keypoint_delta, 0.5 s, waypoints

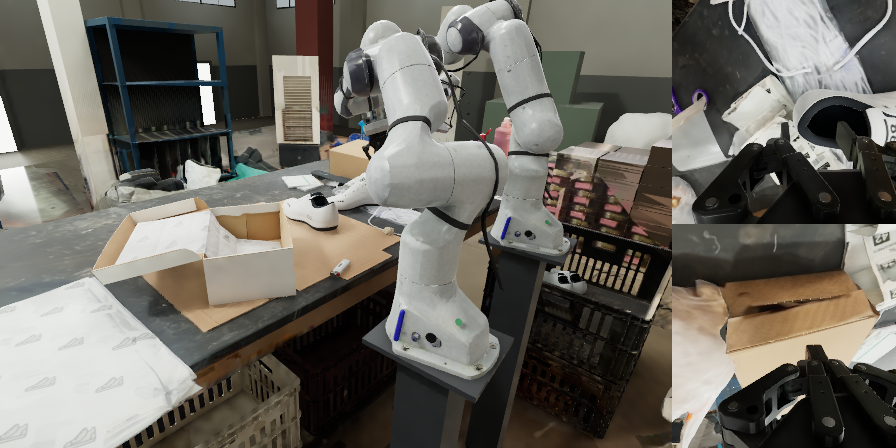R 290 357 1727, -48 84 26, -71 -20 -67, 2. L 186 371 1419, 28 96 1, -95 28 -13, 50. Camera 540, 0 39 92, 100 -1 0

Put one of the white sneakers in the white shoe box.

R501500500496499498503500504 L504500513502499501494503495
